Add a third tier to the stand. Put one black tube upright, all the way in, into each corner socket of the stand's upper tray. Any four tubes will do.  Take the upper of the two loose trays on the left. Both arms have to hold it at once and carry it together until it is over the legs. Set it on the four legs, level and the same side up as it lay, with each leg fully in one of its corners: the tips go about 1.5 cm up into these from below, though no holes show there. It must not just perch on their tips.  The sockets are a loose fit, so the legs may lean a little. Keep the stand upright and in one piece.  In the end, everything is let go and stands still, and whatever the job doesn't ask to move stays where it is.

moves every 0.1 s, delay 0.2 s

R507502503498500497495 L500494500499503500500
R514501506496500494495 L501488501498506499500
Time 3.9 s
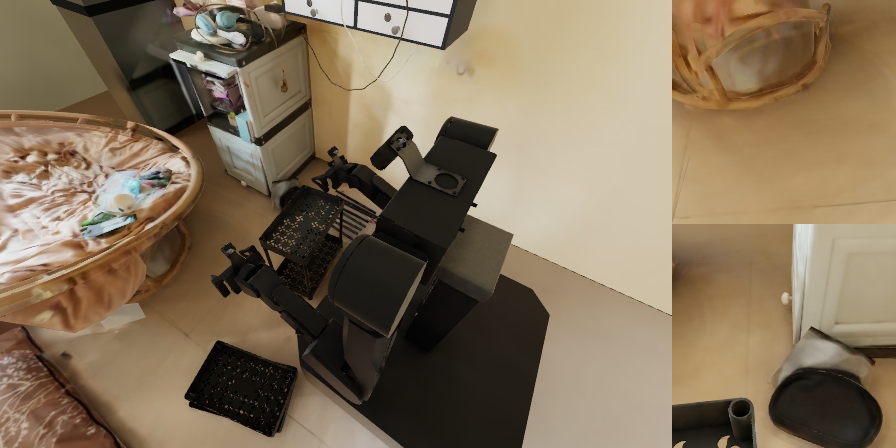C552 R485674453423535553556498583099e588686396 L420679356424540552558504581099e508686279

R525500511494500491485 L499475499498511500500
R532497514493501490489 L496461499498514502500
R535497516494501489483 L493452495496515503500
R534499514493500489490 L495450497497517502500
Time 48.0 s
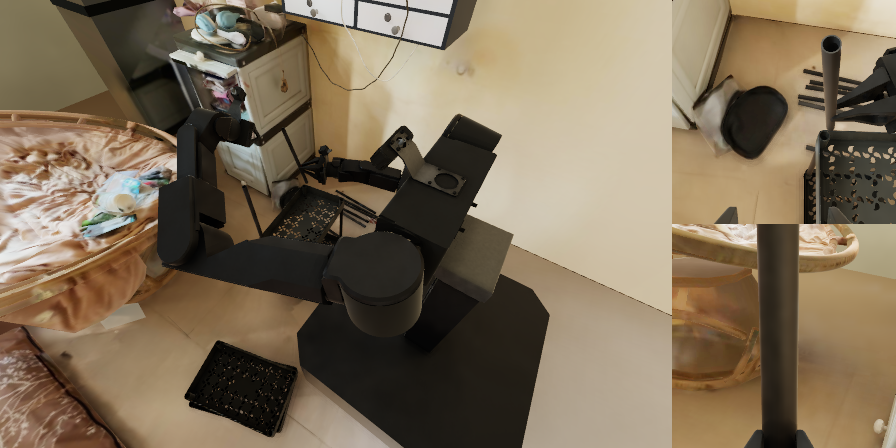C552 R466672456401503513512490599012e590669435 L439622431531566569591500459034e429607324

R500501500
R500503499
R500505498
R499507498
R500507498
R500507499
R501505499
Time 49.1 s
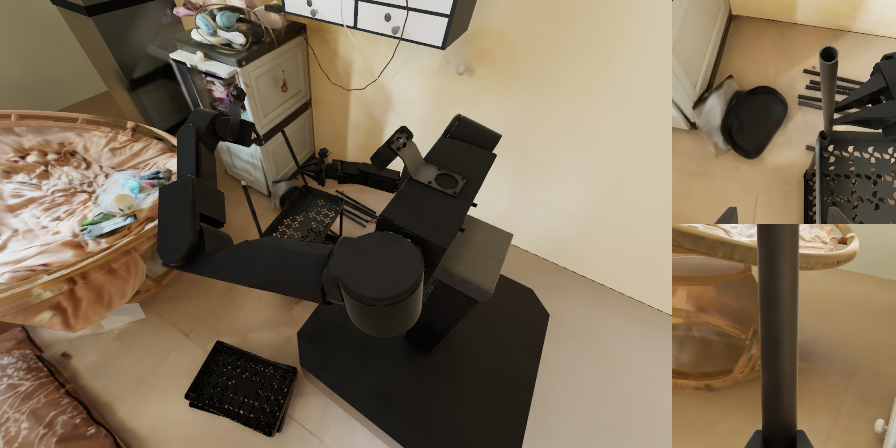C552 R466674456401503513512489599012e589670434 L439622431531566569591500459034e429607324

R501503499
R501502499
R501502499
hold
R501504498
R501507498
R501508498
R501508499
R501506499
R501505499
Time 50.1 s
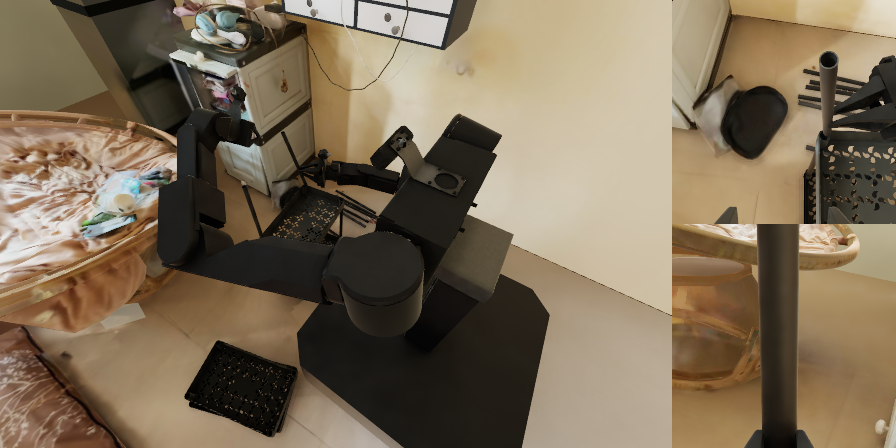C552 R465675455401502513512489599012e589670434 L439622431531566569591500459034e429607324

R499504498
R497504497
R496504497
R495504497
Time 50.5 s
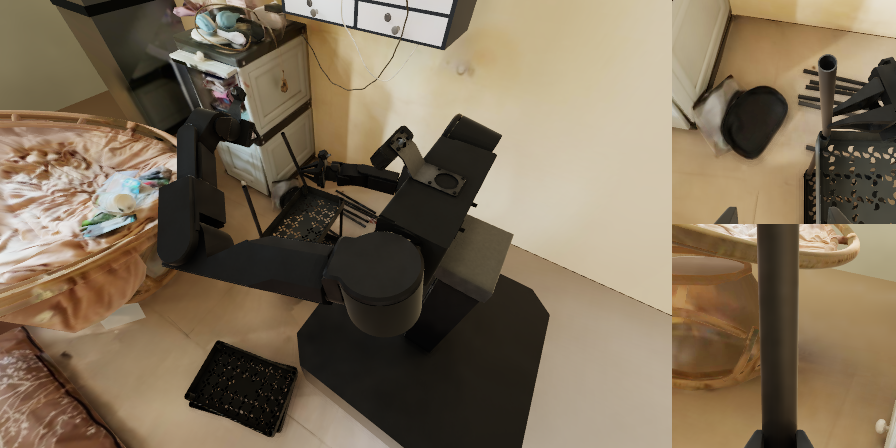C552 R465675455401502513512489599012e589670434 L439622431531566569591500459034e429607324

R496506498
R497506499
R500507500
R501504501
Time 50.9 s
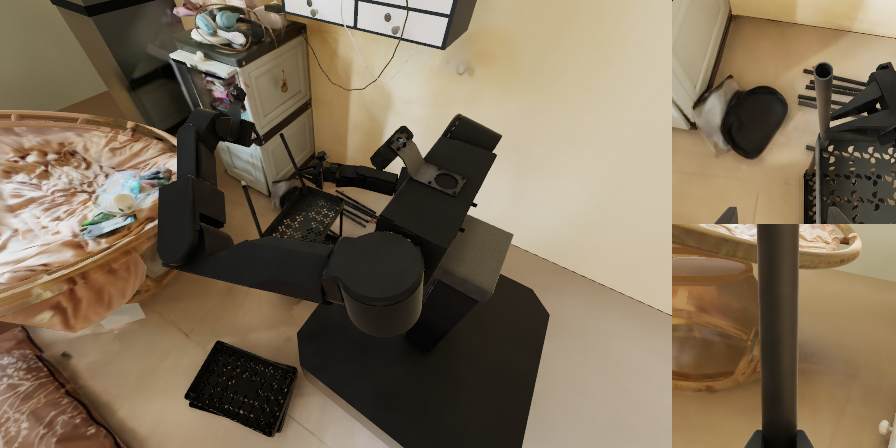C552 R464677454401502513513490599012e588671433 L439622431531566569591500459034e429607324

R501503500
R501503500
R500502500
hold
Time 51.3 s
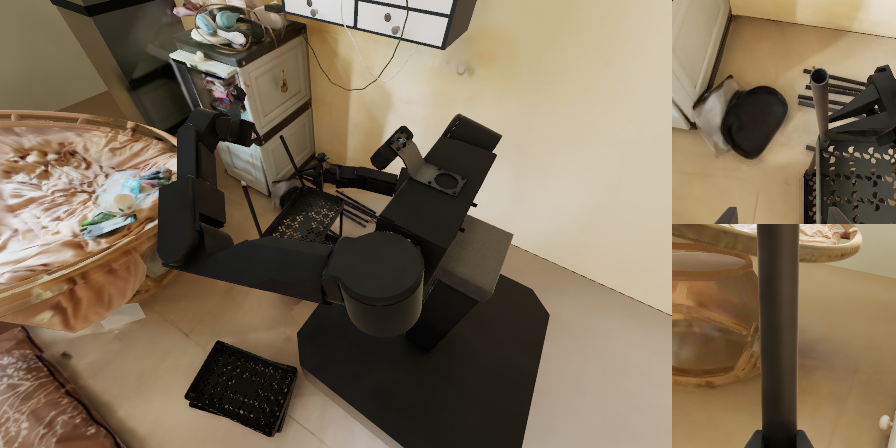C552 R464678454401503513513490599012e587671433 L439622431531566569591500459034e429607324

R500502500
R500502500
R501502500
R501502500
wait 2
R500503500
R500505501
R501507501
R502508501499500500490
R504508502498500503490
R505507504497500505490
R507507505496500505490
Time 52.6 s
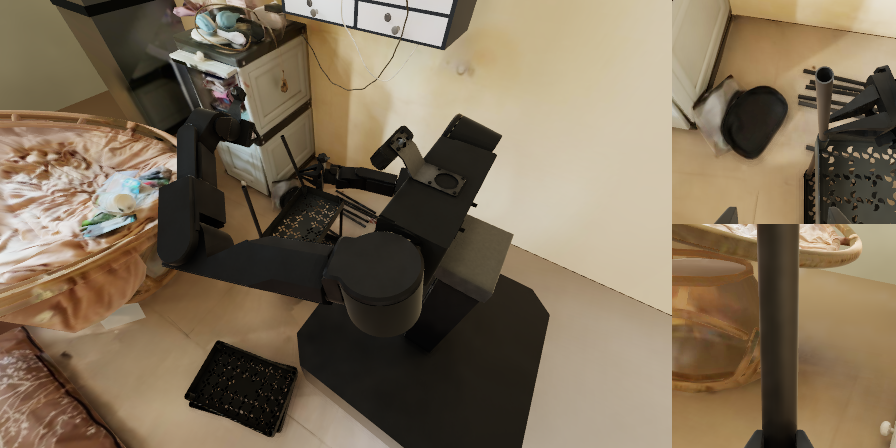C552 R464678454401499512512490599012e587671433 L439622431531566569591500459034e429607324

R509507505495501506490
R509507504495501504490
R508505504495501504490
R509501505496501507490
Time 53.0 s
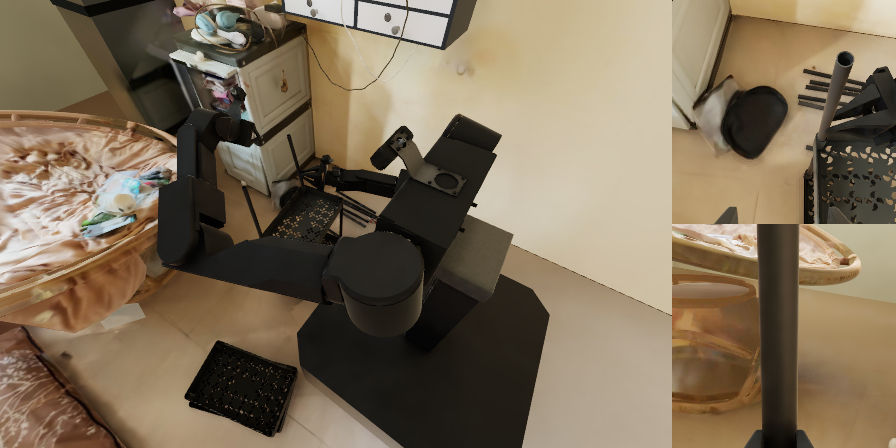C552 R465679455401492511512494599012e588672432 L439622431531566569591500459034e429607324

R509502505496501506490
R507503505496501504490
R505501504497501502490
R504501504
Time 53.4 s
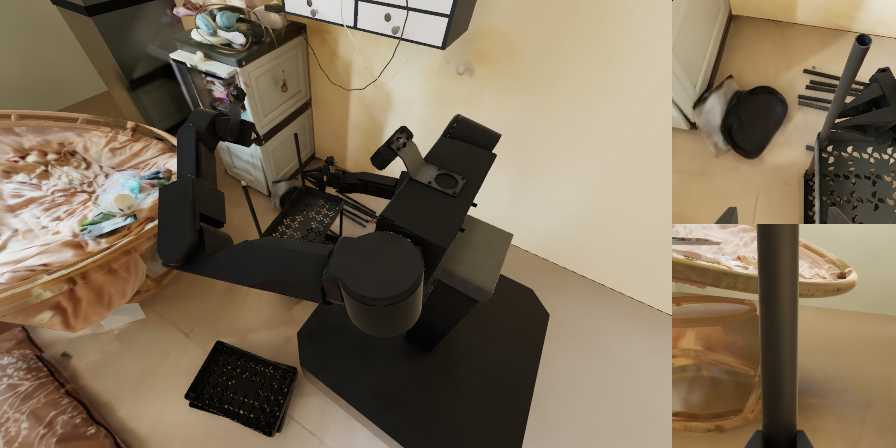C552 R467679456402485511512498599012e588672431 L439622431531566569591500459034e429607324

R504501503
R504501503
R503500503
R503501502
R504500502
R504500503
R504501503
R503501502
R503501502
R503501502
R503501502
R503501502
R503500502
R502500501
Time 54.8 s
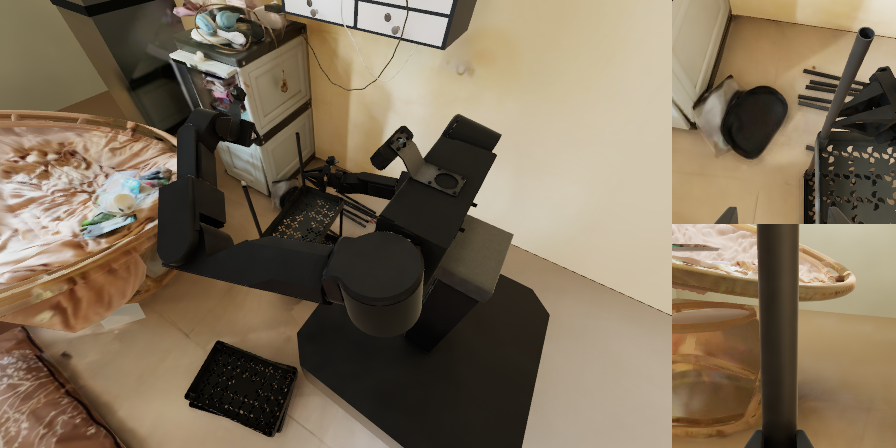C552 R468679456402483512512500599012e588672431 L439622431531566569591500459034e429607324

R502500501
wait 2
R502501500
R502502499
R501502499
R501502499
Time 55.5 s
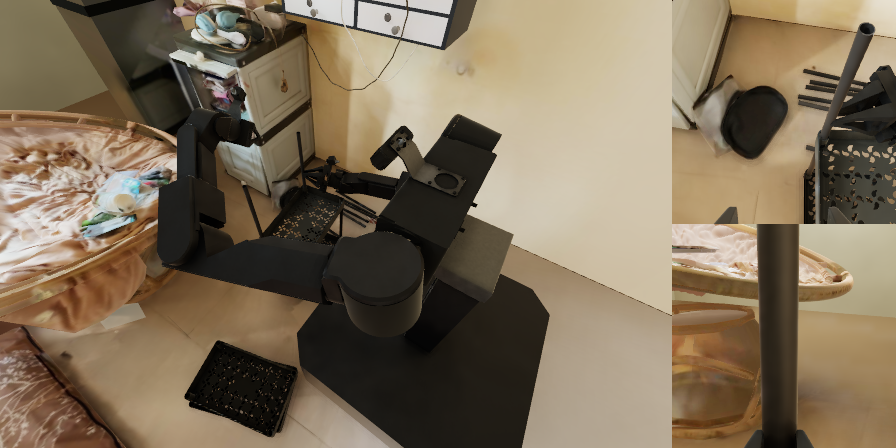C552 R468679457402483513513501599012e589672431 L439622431531566569591500459034e429607324

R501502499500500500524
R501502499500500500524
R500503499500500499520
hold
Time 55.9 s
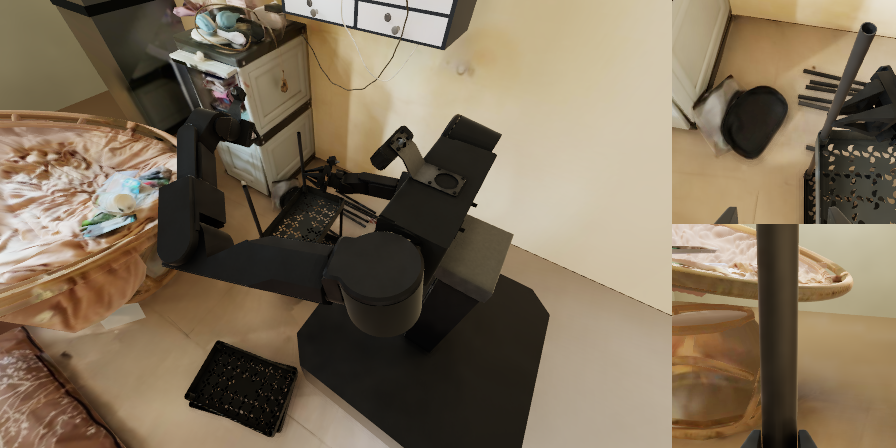C552 R469680457402483513513501599022e589672431 L439622431531566569591500459034e429607324

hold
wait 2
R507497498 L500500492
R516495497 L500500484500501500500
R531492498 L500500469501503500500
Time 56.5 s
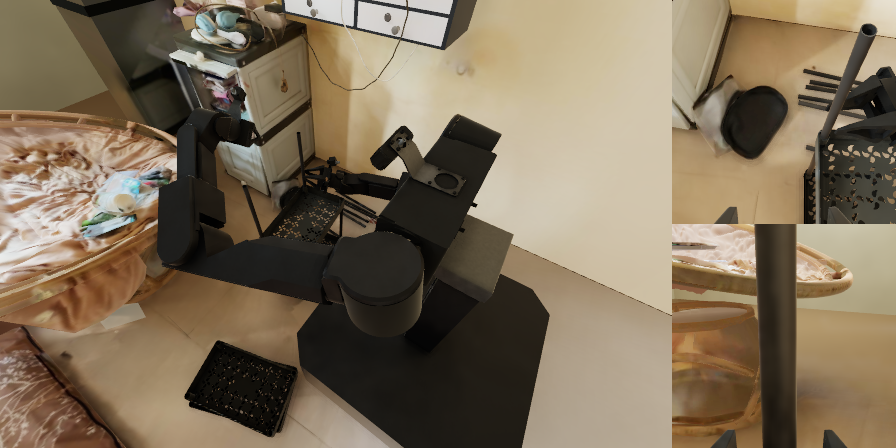C552 R469681456402484513513501599033e590672430 L439622431531566569591499459034e429607323

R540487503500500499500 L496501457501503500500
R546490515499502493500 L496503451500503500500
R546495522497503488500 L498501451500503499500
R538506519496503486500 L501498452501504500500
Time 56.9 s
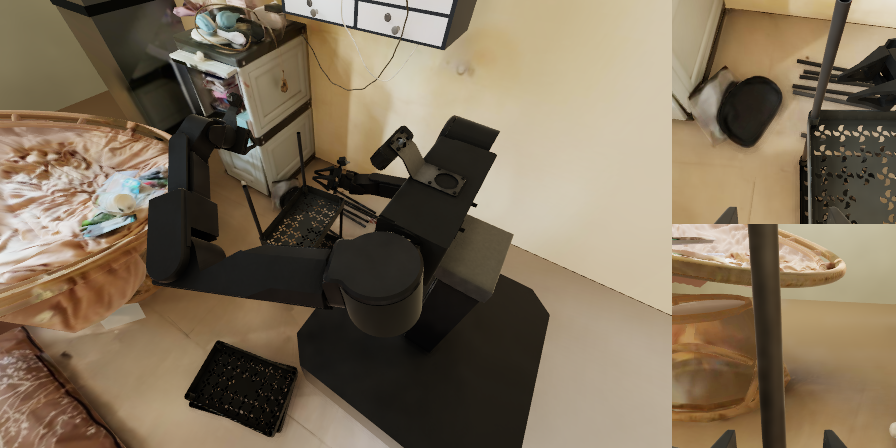C552 R481681457402489515515504599033e600670429 L438622420533566568590500457034e427608314

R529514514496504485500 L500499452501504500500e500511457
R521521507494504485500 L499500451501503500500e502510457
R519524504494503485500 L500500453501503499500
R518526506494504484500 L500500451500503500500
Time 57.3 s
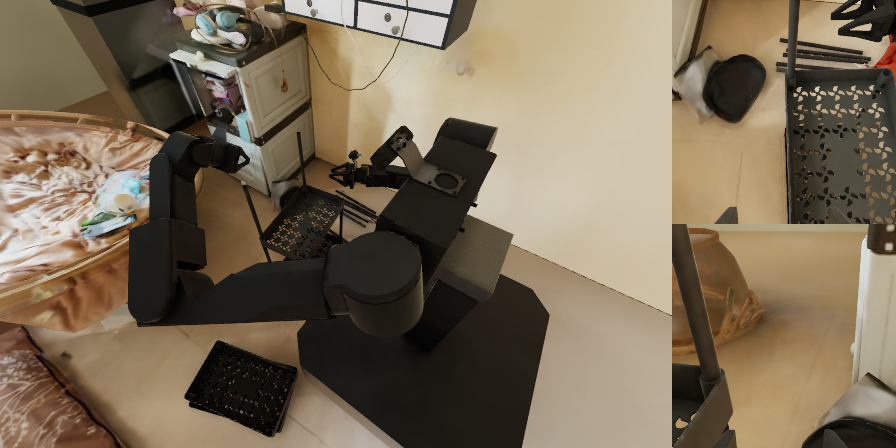C552 R495688465403512521522508597033e612663431 L437622402536566566588500452034e426610297

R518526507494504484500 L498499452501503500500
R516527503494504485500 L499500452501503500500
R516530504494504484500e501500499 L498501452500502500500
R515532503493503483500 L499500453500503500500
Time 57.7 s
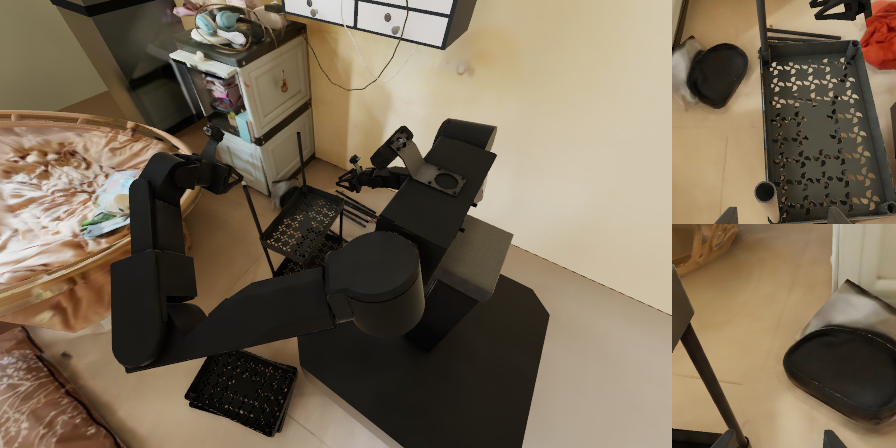C552 R502701467411537525531511594033e615661431 L436622385539565565586500448034e428610282

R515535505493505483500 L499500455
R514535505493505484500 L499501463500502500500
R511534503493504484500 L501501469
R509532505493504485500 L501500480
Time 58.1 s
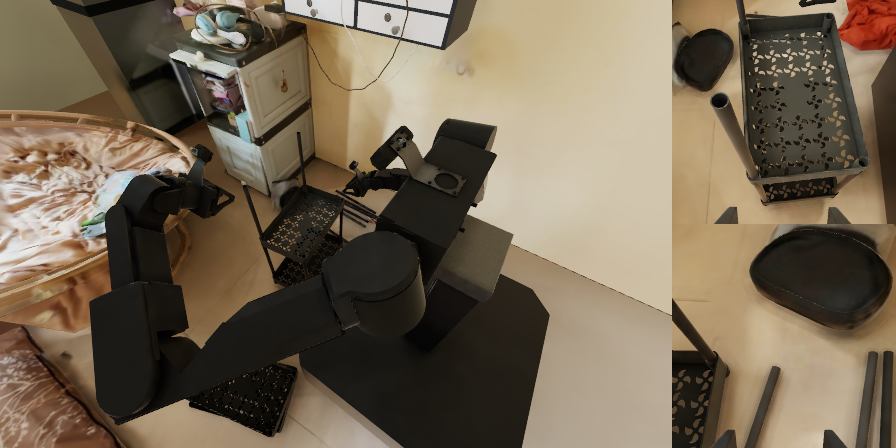C552 R510715469425561526540511591033e615661431 L435622368541565563584500445034e431608268

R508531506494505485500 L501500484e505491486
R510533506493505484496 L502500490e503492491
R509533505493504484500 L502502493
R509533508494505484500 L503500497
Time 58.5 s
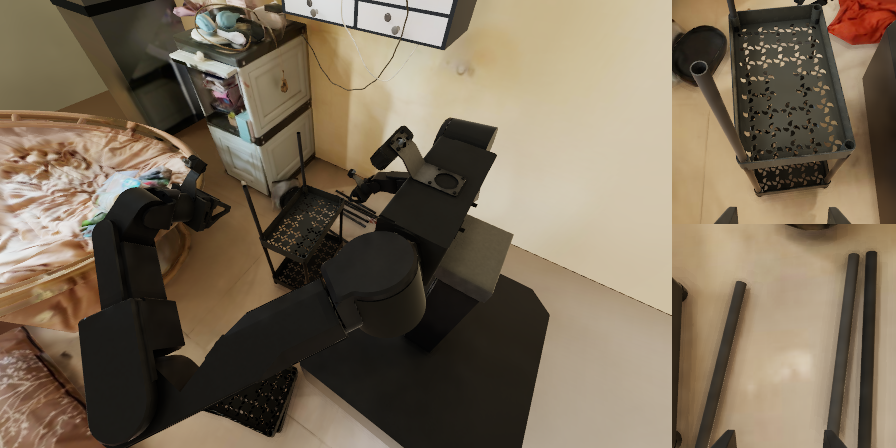C552 R517729470444580523549509587033e611663432 L434622361542565563583500445034e434607262

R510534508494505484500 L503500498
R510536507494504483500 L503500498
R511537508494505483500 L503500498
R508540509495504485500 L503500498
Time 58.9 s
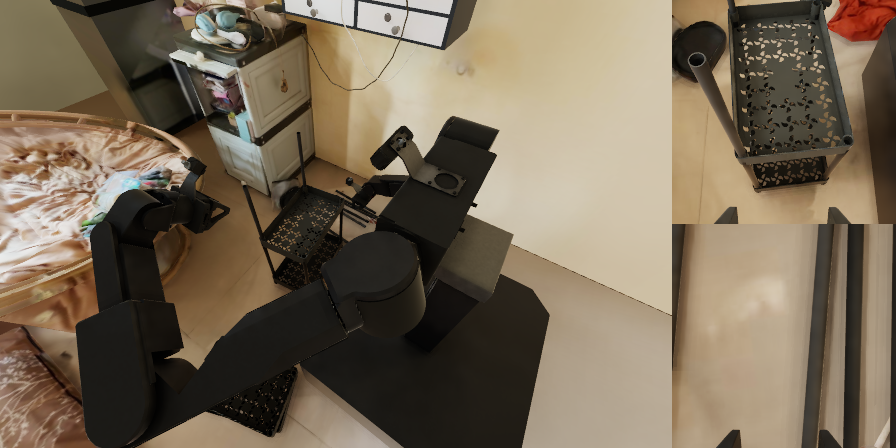C552 R523743470466593516556506583030e603665434 L434622360542565563584500445034e434606261

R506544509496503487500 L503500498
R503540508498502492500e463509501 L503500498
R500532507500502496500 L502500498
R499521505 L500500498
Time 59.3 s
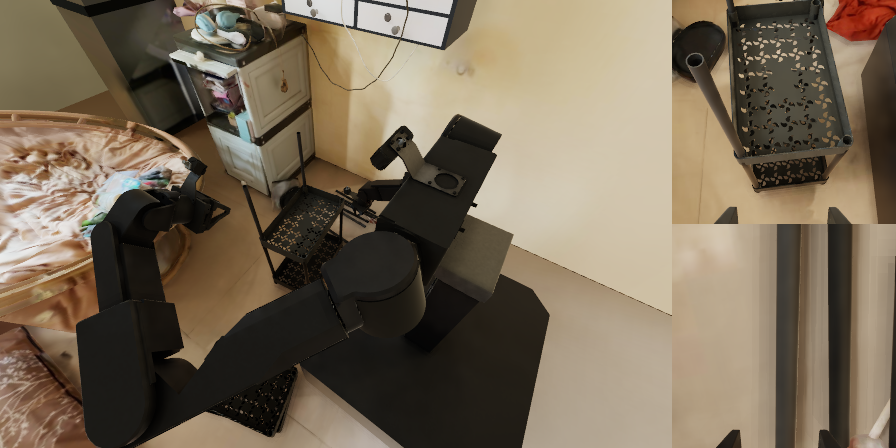C552 R526759472485598511560500580030e591668436 L435622360542565563583500445034e434606261

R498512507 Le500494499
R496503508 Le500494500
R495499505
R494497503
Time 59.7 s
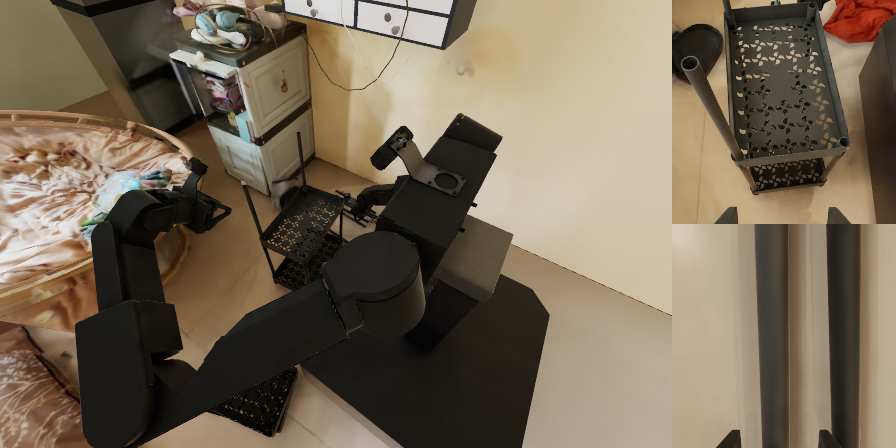C552 R527768473488599510563500578030e583670435 L435622360543565563583500444034e434605260

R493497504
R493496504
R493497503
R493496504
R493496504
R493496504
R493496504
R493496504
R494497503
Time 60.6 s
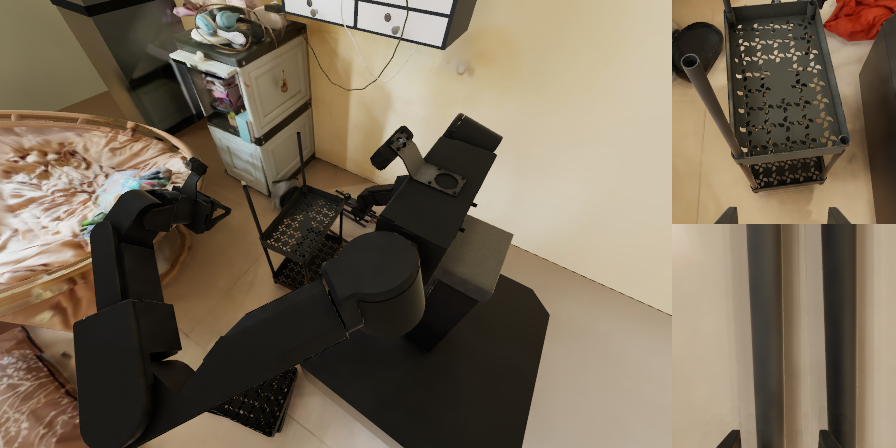C552 R528768473488599510563499578030e583670435 L435622360542565563583500444034e434604260

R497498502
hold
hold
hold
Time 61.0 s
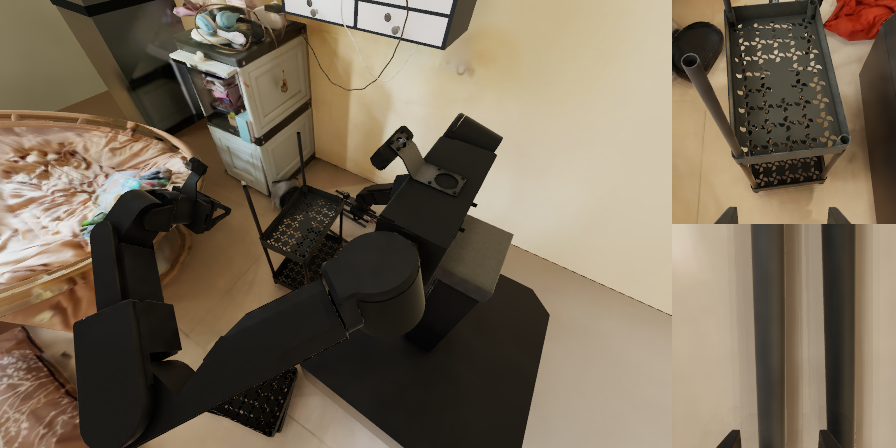C552 R526767474488599511562499578030e582670436 L435622360542565563583500444034e434604260

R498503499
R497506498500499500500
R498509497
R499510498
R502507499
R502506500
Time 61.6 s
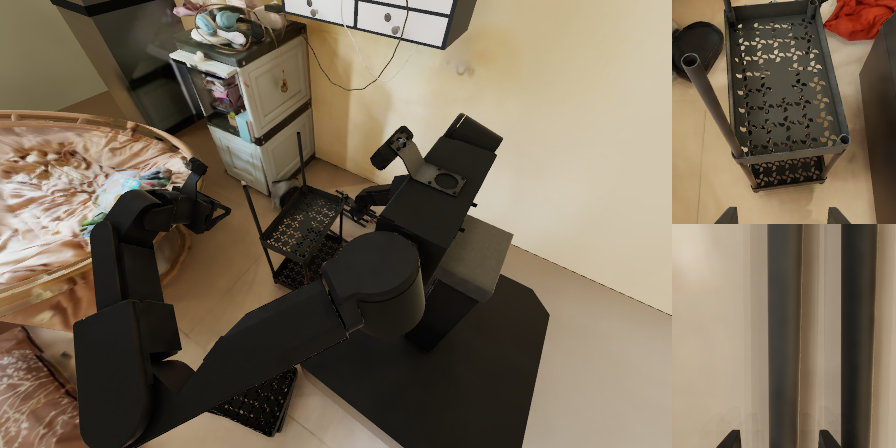C552 R525770473487598511561499579030e580670436 L435622360542565563583500444034e434604260

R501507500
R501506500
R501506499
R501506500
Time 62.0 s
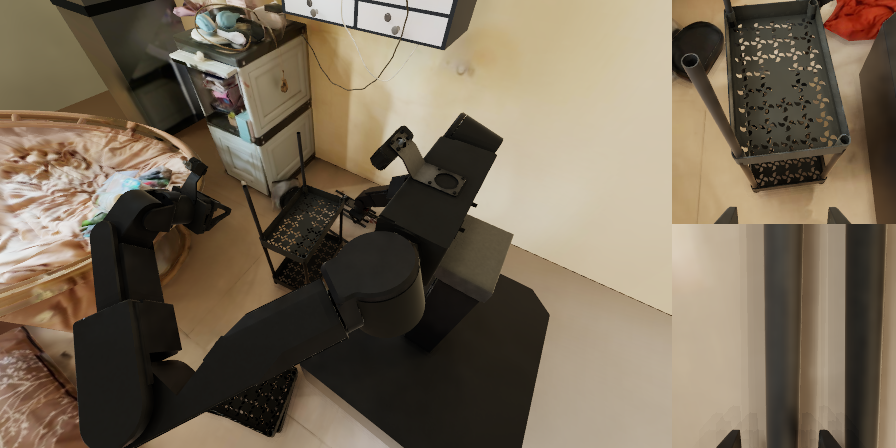C552 R525772473487599511561499579030e577670436 L435622360542565563583500444034e434604260

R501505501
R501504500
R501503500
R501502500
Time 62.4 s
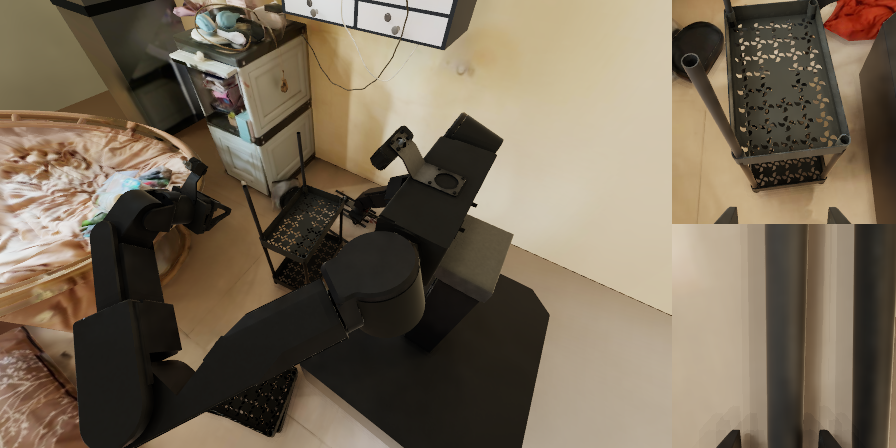C552 R525774473487599511561499579030e575671436 L435622360542565563583500444034e434604260

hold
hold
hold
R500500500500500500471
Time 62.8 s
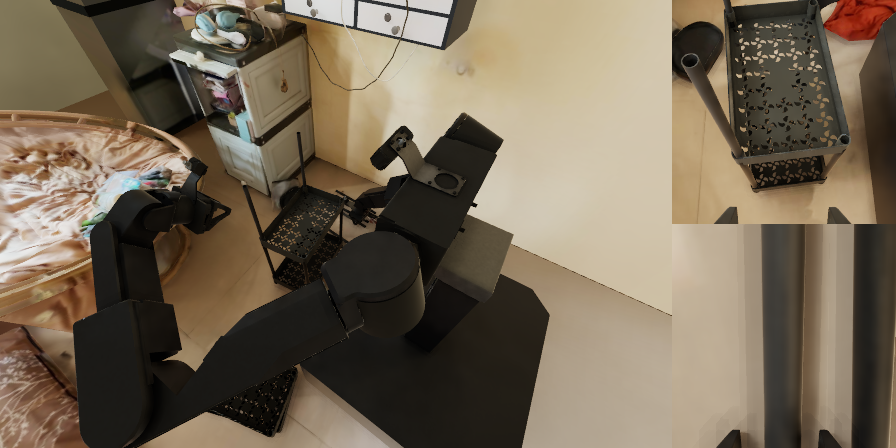C552 R525774473488599511561499579030e575671436 L435622360542565563583500444034e434604260

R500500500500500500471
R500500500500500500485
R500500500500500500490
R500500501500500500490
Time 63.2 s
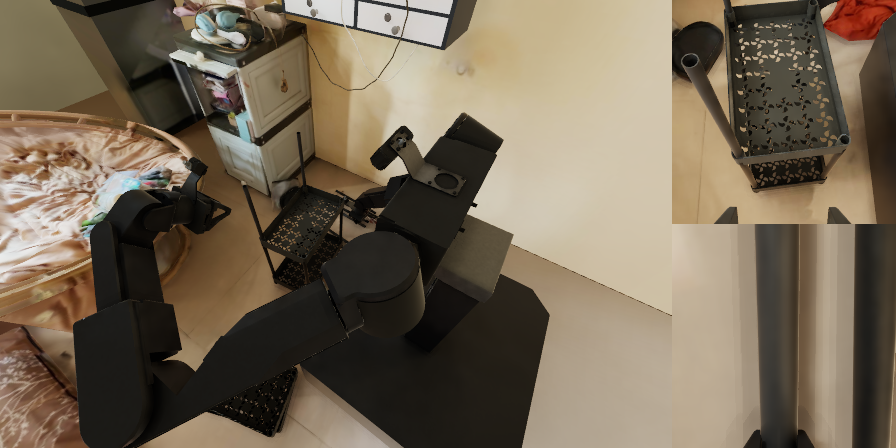C552 R525774473487599511561499579012e575671436 L435622360542565563583500444034e434604260

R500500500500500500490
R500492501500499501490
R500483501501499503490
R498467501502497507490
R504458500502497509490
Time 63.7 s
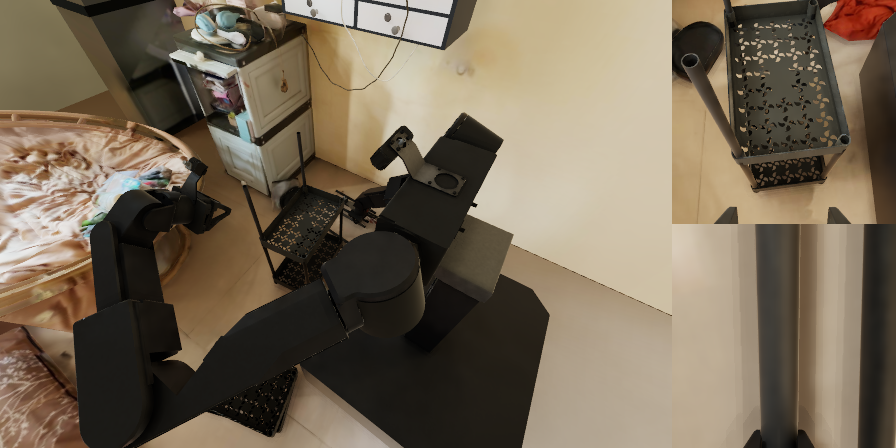C552 R524773473487599510560500580012e577670436 L435622360542565563583500444034e434604260

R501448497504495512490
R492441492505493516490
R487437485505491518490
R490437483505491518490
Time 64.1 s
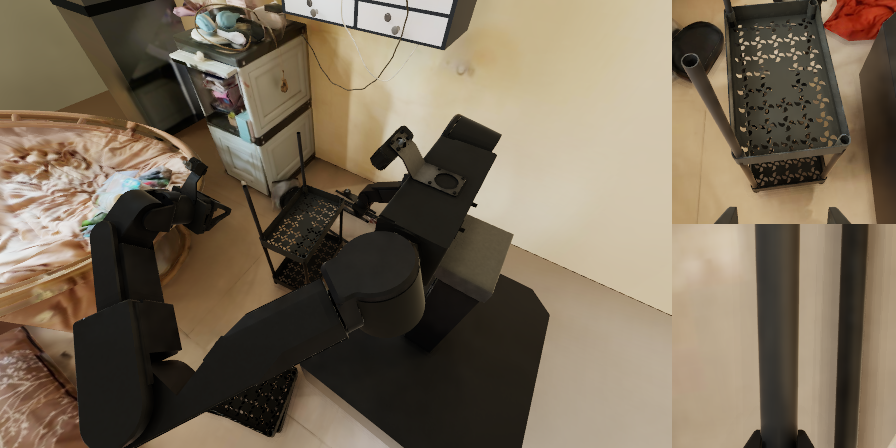C552 R524758472476596512556503583012e593668435 L435622360542565563583500444034e434604260

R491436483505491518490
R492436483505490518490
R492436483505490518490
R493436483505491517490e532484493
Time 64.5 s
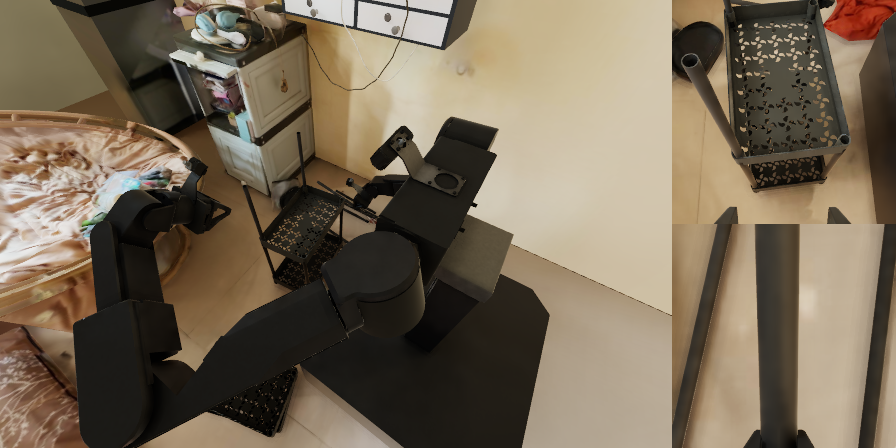C552 R520736466452587514544510589012e609663433 L435622360542565563583500444034e434604260

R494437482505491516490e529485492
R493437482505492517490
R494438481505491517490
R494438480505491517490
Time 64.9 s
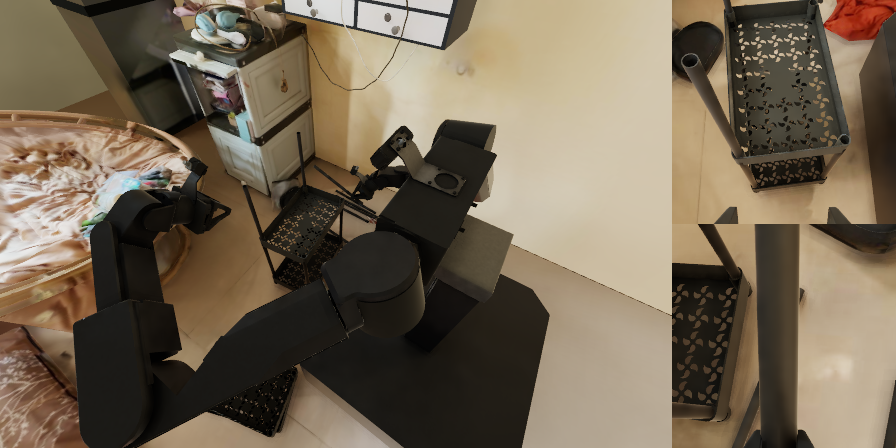C552 R517713460432573512530512595012e620657431 L435622360542565563583500444034e434604260

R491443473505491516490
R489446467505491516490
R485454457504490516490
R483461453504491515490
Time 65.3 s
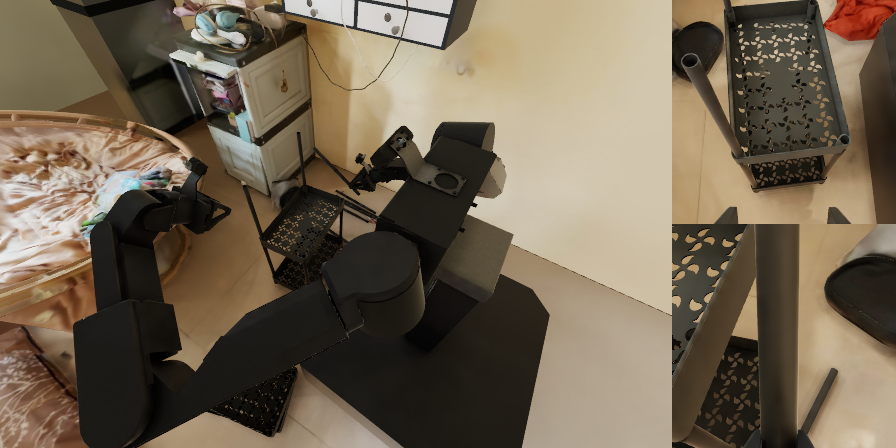C552 R513691452416554508516511598012e627653429 L435622360542565563583500444034e434604260

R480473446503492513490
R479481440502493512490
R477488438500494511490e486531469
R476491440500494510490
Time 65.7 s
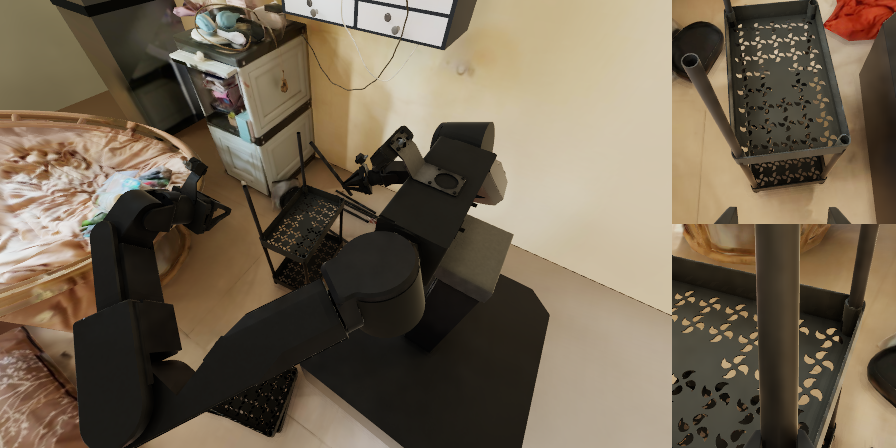C552 R505678435407537502504505600012e626657424 L435622360542565563583500444034e434604260

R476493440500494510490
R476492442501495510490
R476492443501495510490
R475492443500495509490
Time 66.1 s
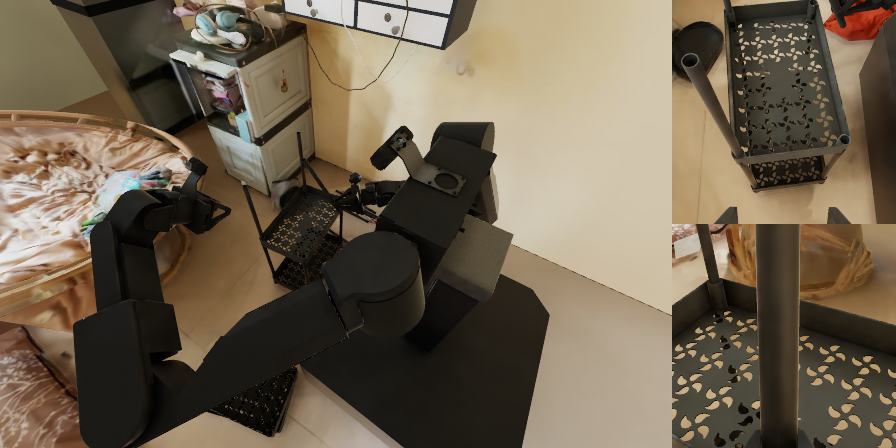C552 R497678413404526496496502600012e620669412 L435622360542565563583500444034e434604260

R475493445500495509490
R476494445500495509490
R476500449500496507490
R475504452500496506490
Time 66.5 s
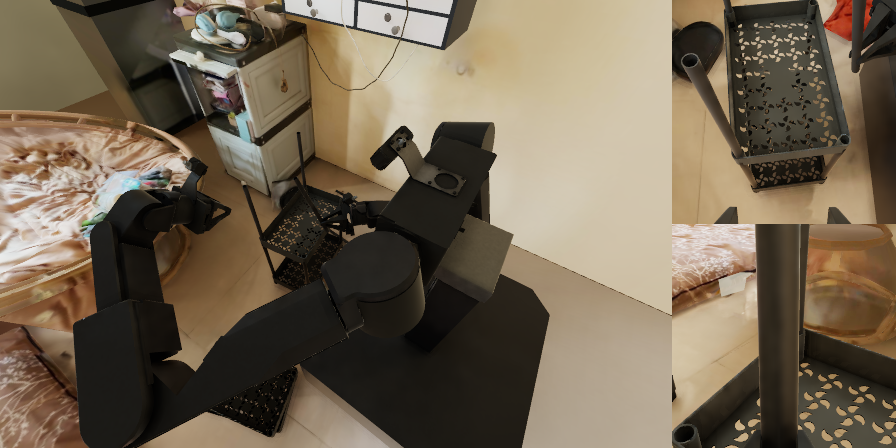C552 R487675390401514490489498599012e611678399 L435622360542565563583500444034e434604260

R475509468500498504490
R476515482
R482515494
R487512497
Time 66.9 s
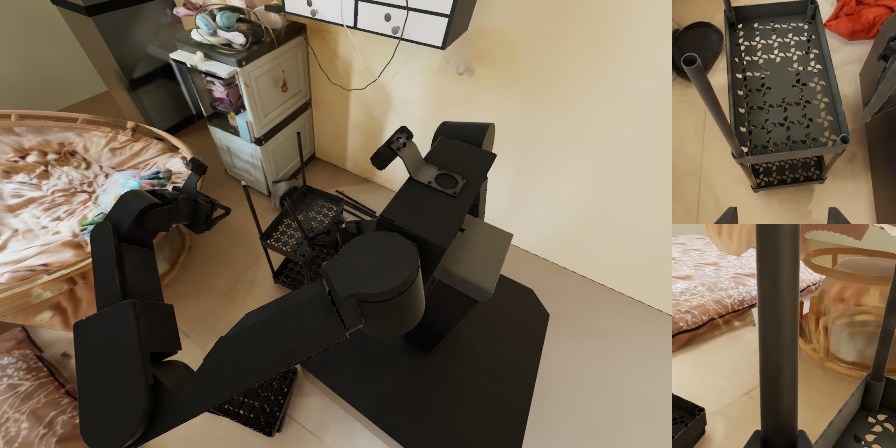C552 R478676374401505485485496599012e602683390 L435622360542565563583500444034e434604260

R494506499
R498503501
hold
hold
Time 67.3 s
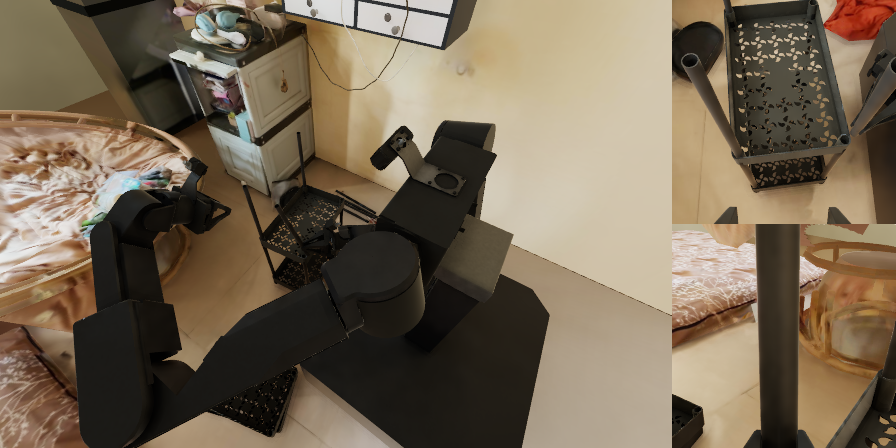C552 R474680372401506485485496599012e598685388 L435622360542565563583500444034e434604260

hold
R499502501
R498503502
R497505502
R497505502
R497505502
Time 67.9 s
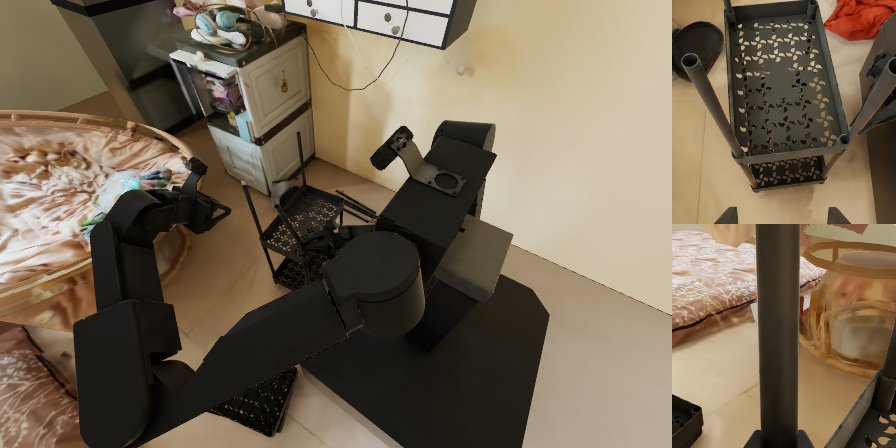C552 R473680373401506486485496599012e597685388 L435622360542565563583500444034e434604260

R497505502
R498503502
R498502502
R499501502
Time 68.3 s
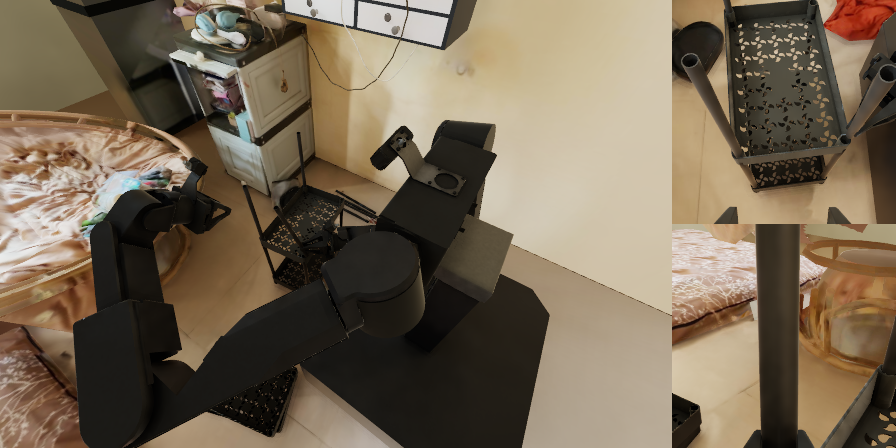C552 R472682373401506485485496599012e597685389 L435622360542565563583500444034e434604260

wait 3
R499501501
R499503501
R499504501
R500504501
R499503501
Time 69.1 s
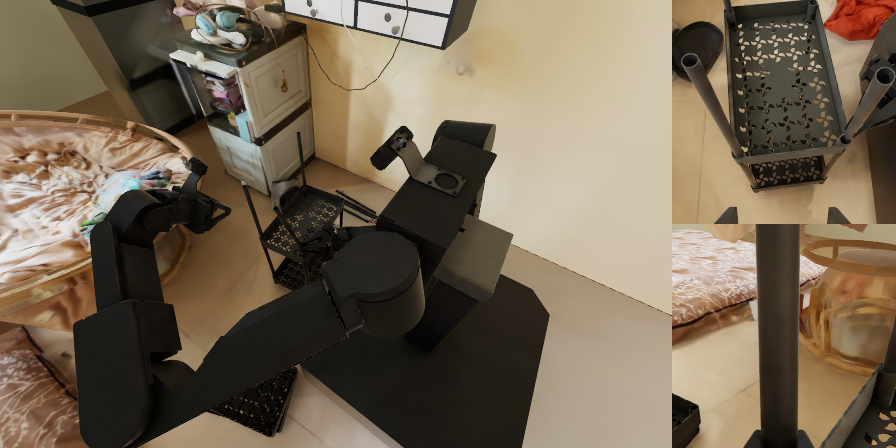C552 R472683373401506485485496599012e596685389 L435622360542565563583500444034e434604260

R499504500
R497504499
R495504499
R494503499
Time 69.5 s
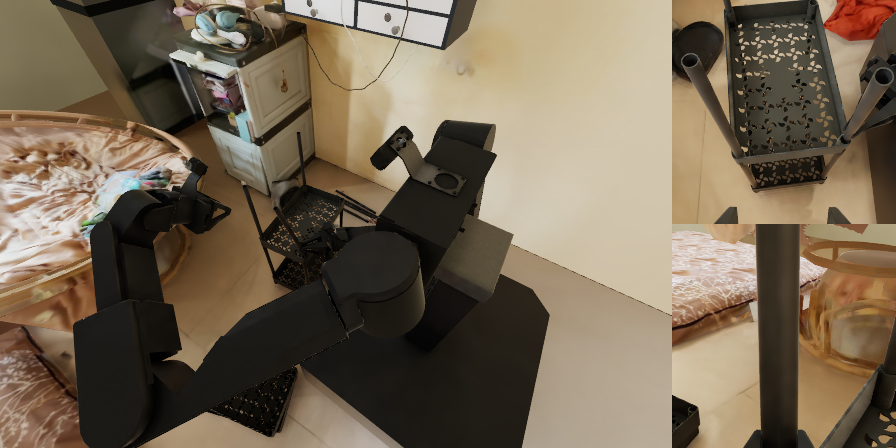C552 R472683373401505485485496599012e596685389 L435622360542565563583500444034e434604260

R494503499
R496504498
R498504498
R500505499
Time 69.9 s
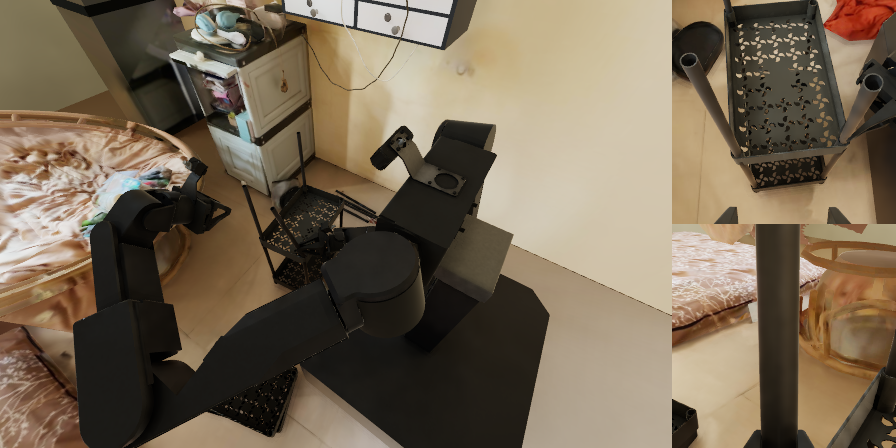C552 R470683373401505486486496599012e594686389 L435622360542565563583500444034e434604260

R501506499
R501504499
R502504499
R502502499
